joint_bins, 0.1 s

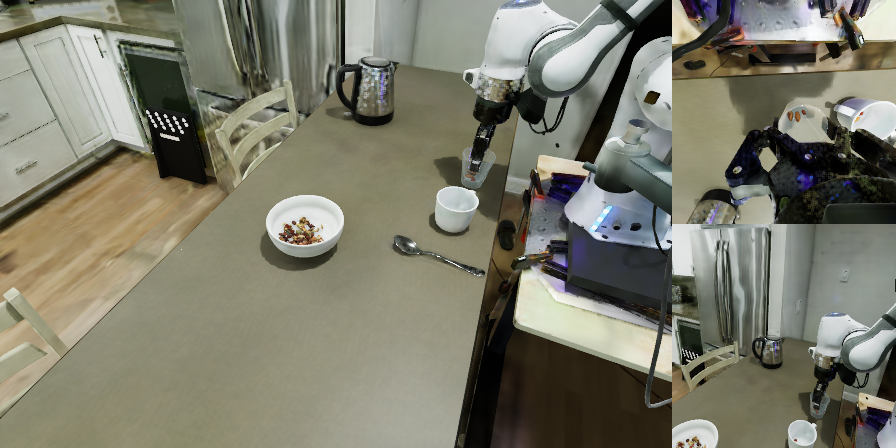R joints 3 -27 4 -175 4 149 6, 292 30 89, -1 -1 -100, 3 100 -1, 76. Camera 264 915 620, 31 -68 -67, -91 -41 0

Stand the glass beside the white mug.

128 131 128 128 128 131 128 107
